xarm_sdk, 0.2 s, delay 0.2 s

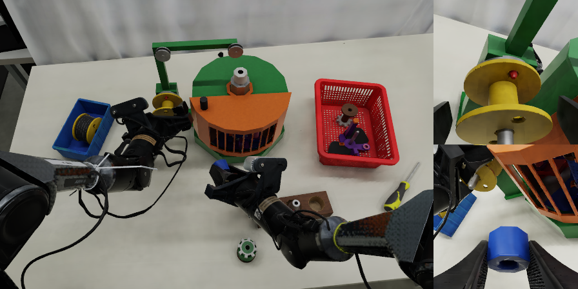R 284 6 118, 74 56 -38, 26 -75 -60, 30. L 434 133 118, 89 -16 -42, 3 -91 41, 87. Camera -6 8 716, 51 1 -86, -1 -100 -2
right.set_servo_cartesian([283.6, 5.9, 117.7, -122.0, -44.6, -29.0])
right.set_gripper_position(255)
left.set_servo_cartesian([433.6, 132.8, 118.3, 136.2, -54.0, 39.4])
left.set_gripper_position(741)

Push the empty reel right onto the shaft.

right.set_servo_cartesian([323.8, 60.7, 125.7, -117.0, -43.0, -40.3])
right.set_gripper_position(161)
left.set_servo_cartesian([405.4, 150.7, 153.1, 132.1, -56.1, 39.6])
left.set_gripper_position(747)
